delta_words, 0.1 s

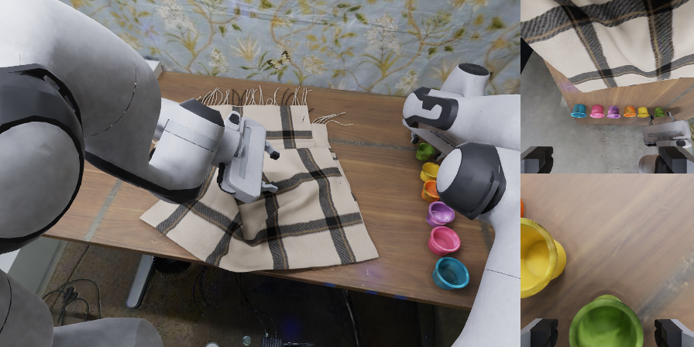R 508 766 676, -1 100 -1, -59 1 81, 71. L 30 591 457, 84 53 -7, 8 0 100, 78. Camera 807, 0 80 60, 100 0 0

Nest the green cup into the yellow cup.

R right 0 close 6 L right 0 close 1
